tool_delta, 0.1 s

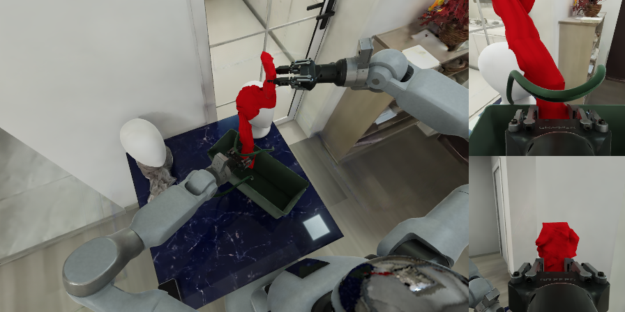R 104 496 511, -98 16 10, 10 0 99, 33. L 63 851 467, 57 45 69, 77 0 -64, 48. Camera 1109, 0 89 46, 100 0 0

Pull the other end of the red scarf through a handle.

R488521491500501500467 L498501499500500500456
